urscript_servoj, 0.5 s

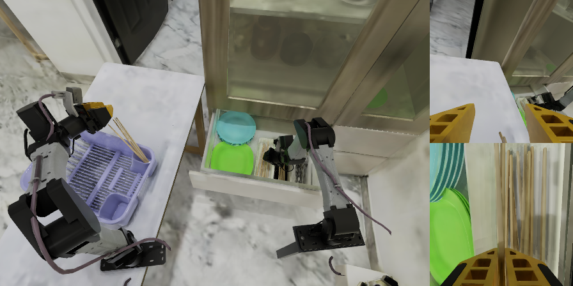R joints 0 174 80 30 -22 29, 429 -240 -310, 42 38 -83, -27 -81 -51, 3. L joints 27 89 62 -6 66 8, 407 353 241, 72 -65 -23, -55 -74 38, 48. Camera -87 43 860, 47 -2 -88, -9 -100 -2
servoj([0.0075, 3.0377, 1.4000, 0.5301, -0.3800, 0.5005]) # right
rq_move(246) # right
servoj([0.4769, 1.5529, 1.0824, -0.1082, 1.1598, 0.1392]) # left
rq_move(124) # left

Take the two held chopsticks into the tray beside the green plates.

servoj([0.1695, 3.0690, 1.5650, 0.2749, 0.0654, 0.4802]) # right
rq_move(255) # right
servoj([0.4611, 1.5872, 0.7948, 0.2652, 1.2626, -0.0227]) # left
rq_move(127) # left
